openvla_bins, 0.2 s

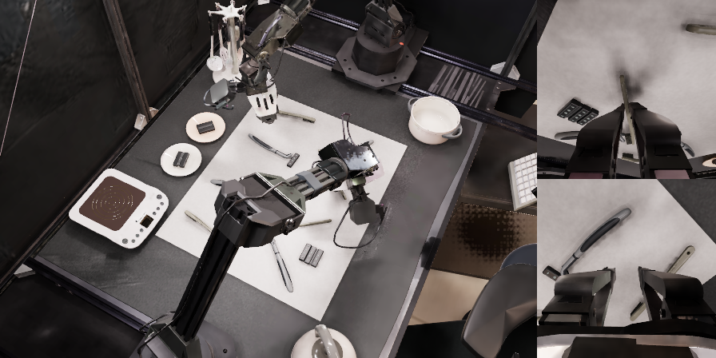R -1 -148 1212, 9 51 86, -21 -83 52, 21. L 160 8 1160, -10 20 97, -96 22 -14, 3. Camera 989, 0 -56 -83

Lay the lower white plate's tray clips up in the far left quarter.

105 125 129 129 129 124 101 128 128 128 128 128 128 0
